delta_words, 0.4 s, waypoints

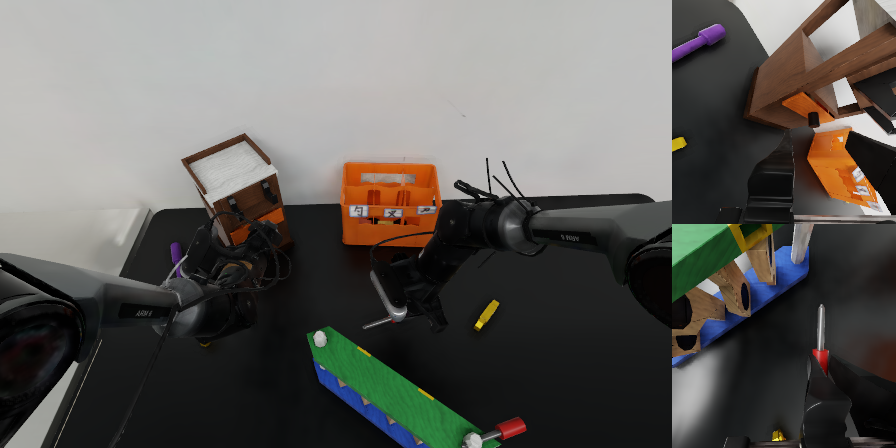R 86 573 286, -32 94 -11, -34 0 94, 16. L -161 499 392, -2 50 87, 57 -71 42, 67. Camera 628, -3 76 65, 100 4 0

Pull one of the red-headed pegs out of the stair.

R right 5 down 23 away 6 tipaway 0 close 4 L right 0 open 1
